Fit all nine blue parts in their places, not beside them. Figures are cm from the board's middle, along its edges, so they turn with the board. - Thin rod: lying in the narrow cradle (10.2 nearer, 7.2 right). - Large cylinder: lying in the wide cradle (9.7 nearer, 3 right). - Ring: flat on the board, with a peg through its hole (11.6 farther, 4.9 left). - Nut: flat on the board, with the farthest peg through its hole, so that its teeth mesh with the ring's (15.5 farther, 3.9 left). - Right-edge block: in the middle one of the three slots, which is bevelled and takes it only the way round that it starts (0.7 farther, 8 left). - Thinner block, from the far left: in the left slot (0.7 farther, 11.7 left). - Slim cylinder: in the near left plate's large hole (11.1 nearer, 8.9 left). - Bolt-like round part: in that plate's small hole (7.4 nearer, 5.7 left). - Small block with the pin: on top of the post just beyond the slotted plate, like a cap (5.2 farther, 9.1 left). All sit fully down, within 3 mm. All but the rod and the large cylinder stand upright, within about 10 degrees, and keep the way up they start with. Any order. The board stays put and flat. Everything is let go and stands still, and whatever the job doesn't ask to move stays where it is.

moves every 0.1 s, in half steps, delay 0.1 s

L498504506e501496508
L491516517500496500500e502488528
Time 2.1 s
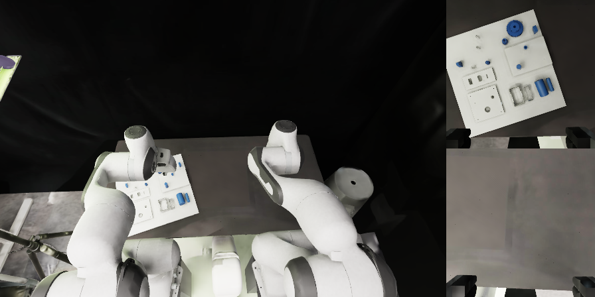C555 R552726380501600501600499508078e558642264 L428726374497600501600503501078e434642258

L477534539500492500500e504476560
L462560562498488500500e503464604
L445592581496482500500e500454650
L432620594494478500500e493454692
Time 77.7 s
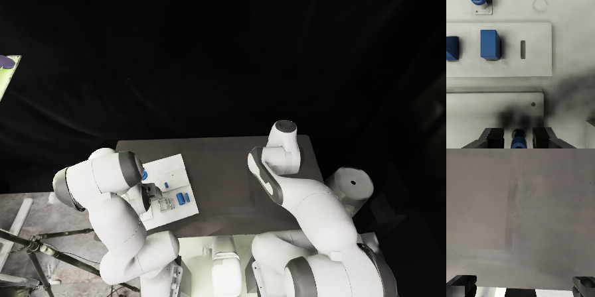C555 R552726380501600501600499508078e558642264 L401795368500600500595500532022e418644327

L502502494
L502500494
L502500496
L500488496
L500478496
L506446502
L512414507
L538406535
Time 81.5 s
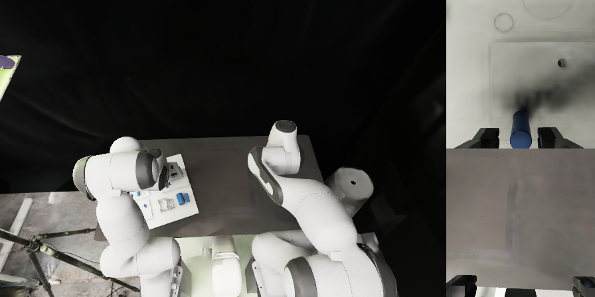C555 R552726380501600501600499508078e558642264 L426790393499600498595502531032e428645332

L501506508
L501506508
L502506504504500498495
L502506502502500500495
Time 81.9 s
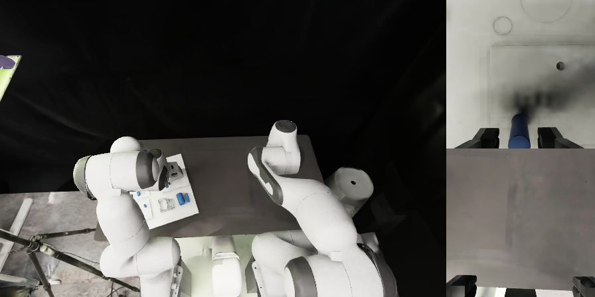C555 R552726380501600501600499508078e558642264 L426791394499600499595501531031e428646332

L500504500500500500491
L500500500500500500491
L500498500500500500491
L500498500500500500493
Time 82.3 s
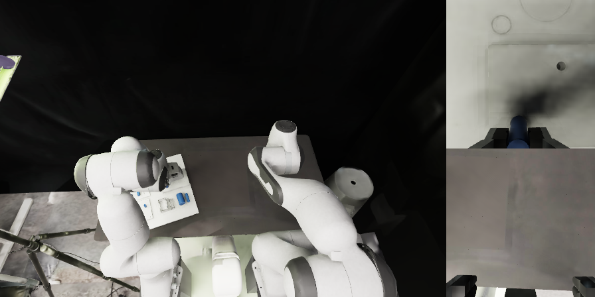C555 R552726380501600501600499508078e558642264 L426792394499600500595501531016e428646333

L500498500500500500495
L500498500500500500495
L500500500500500500506
hold
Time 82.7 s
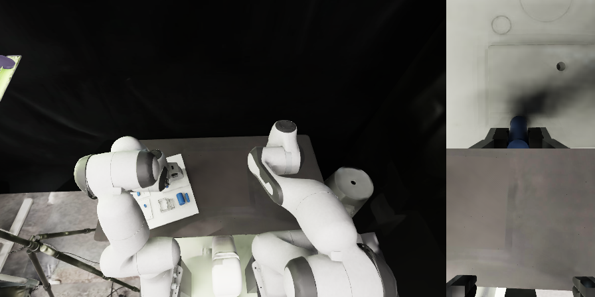C555 R552726380501600501600499508078e558642264 L426792394499600500595501531015e428646333

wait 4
L500490500
L500480500
L500448498
L498416498
L487402481
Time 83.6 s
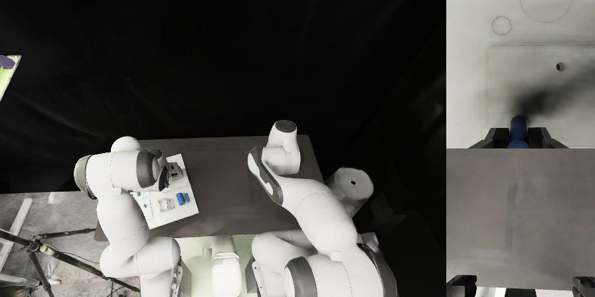C555 R552726380501600501600499508078e558642264 L426791394499600499595501531015e428645332

L476398464
L447422420
L424450379
L402476343
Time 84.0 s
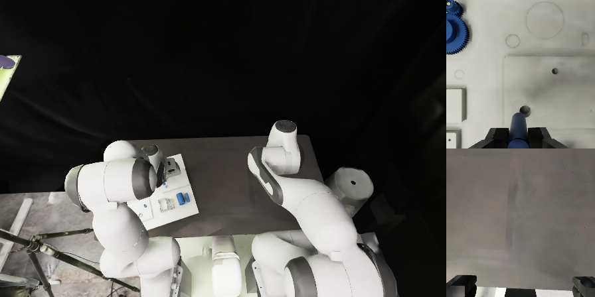C555 R552726380501600501600499508078e558642264 L422780392498600501595501532015e428640321

L391490328
L395504331
L400514339
L424526371
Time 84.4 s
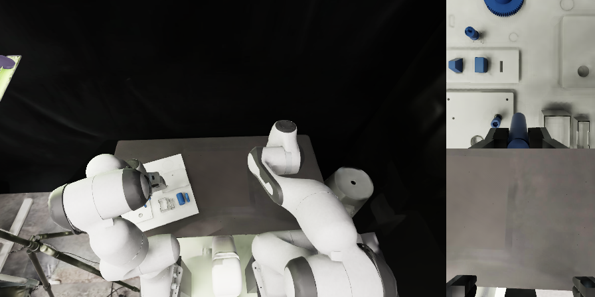C555 R552726380501600501600499508078e558642264 L406780371499600498594502533015e426637310

L445534398
L472536438
L486536465
L495532482
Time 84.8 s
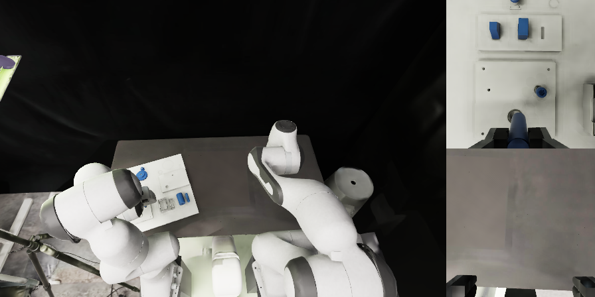C555 R552726380501600501600499508078e558642264 L398784357499600500594501533015e423637307

L497526488
L499518490
L498512494
L498508496
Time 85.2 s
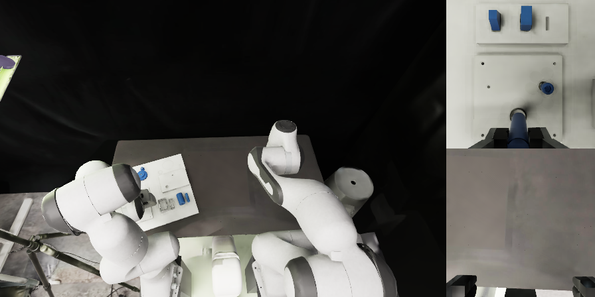C555 R552726380501600501600499508078e558642264 L397787356499600500595501533015e421638311

L498506496
L498504496
L498504496
L498504498
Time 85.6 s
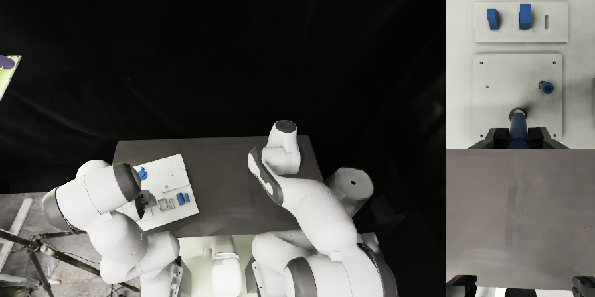C555 R552726380501600501600499508078e558642264 L397787356499600500595501532015e421638312

L498502498
hold
hold
hold
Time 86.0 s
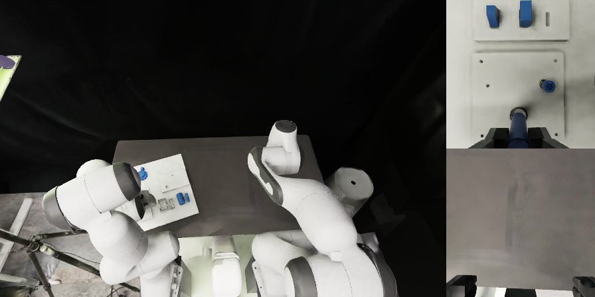C555 R552726380501600501600499508078e558642264 L397788355499600500595501531015e421638313

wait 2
L500504502
L500508502
L500512502
L500514500
L498514500
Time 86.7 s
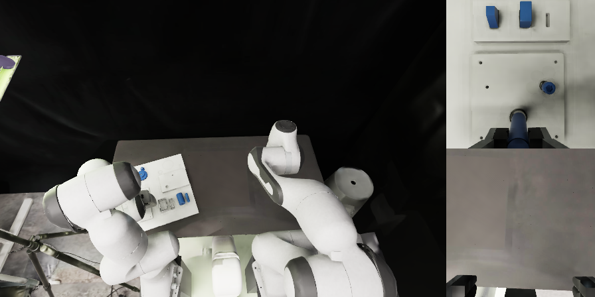C555 R552726380501600501600499508078e558642264 L397788355499600500595501532015e420639314

L498514500
L498512500
L498508502
L498504502
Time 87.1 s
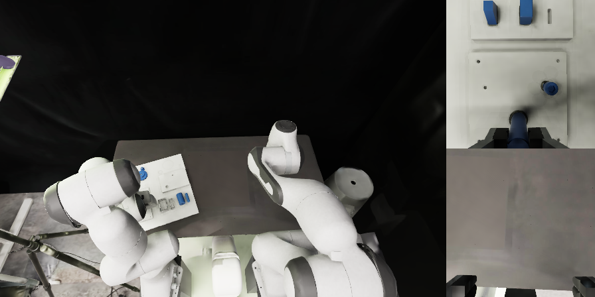C555 R552726380501600501600499508078e558642264 L397790355499600500595501531015e419639316

L500502502
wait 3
L500502500
L500504500
L500506500
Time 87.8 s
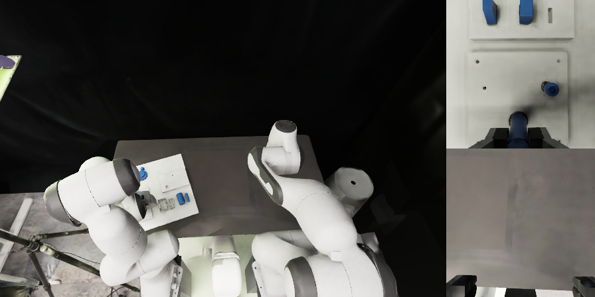C555 R552726380501600501600499508078e558642264 L397791355499600500595501531015e419640317

L498506500
L498504500
hold
hold
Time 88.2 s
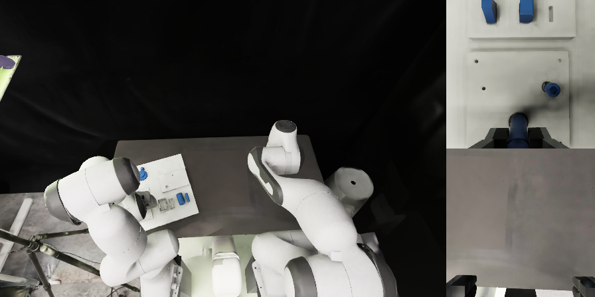C555 R552726380501600501600499508078e558642264 L397791355499600500595501531015e419640318

hold
hold
L500500500500498500514
L500500500500500500512
L500500500500500500509
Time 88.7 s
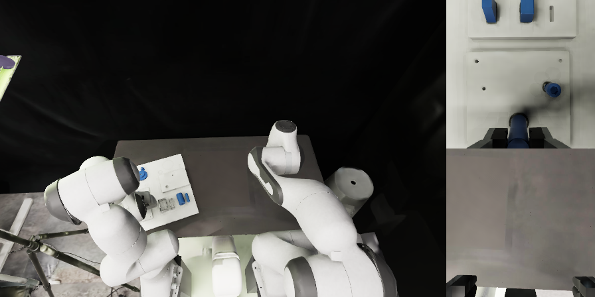C555 R552726380501600501600499508078e558642264 L397791355499600500595501532023e418640318

hold
hold
hold
hold
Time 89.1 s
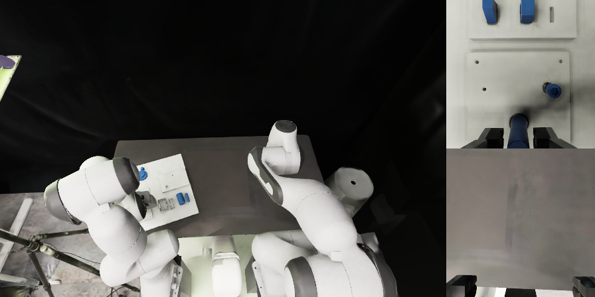C555 R552726380501600501600499508078e558642264 L397791356499600500595501532024e419640318

hold
L500490500
L500480500
L502456500
L504434500500498500500
L520434505500486498500
L534442508500474498500
L565460514500450498500
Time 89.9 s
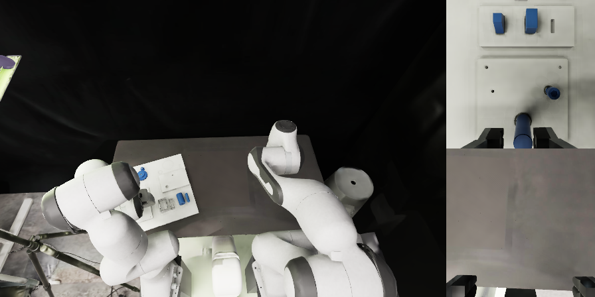C555 R552726380501600501600499508078e558642264 L396787357499600500594501534024e421638312

L591474520500430498500
L612484527498412498540
L624488532498402498540
L626490534498394498540
